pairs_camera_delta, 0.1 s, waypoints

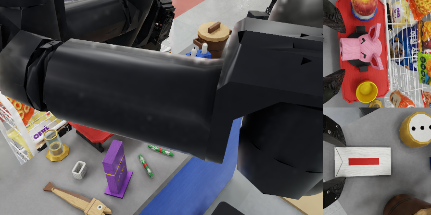R 385 -189 1200, -24 74 63, -30 -67 67, 64. L -77 -98 833, -24 49 84, 71 -51 49, 79. Camera 726, 0 -70 -71

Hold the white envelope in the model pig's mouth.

R: position x=-15 y=-16 z=-35 rotation rx=-1.5 ry=-3.3 rz=+6.0 grip=-41 | L: position x=-9 y=-4 z=-9 rotation rx=+6.0 ry=+7.5 rz=+10.1 grip=-42
